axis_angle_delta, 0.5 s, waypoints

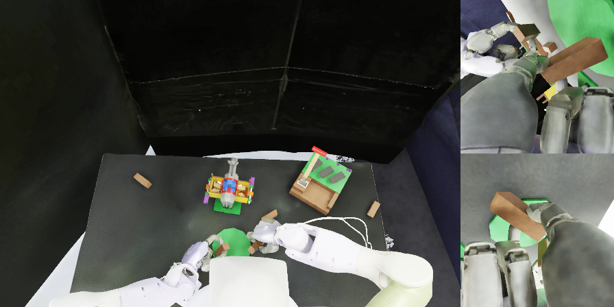R 344 -83 60, -15 10 -98, -80 -59 6, 21, tips -38 -89 192, -37 -117 193, -18 -81 94, 4 -77 91, 19 -89 78. L 331 48 75, 17 -82 -55, 93 32 -20, 22, tips -41 86 193, -40 118 193, -19 77 97, 5 76 97, 19 85 80. Camera 75 38 1285, 47 -2 -88, -2 -100 1

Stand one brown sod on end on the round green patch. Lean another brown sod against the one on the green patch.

right position: 1.3 4.6 -0.4; rotation: 0.70 0.57 -0.43 29.3; gripper: 0.4; thumb: 0.0 0.1 0.0; index: 0.0 0.0 0.0
left position: 0.0 0.0 0.0; rotation: -0.56 0.73 -0.40 0.1; gripper: 0.4; thumb: 0.0 0.0 0.0
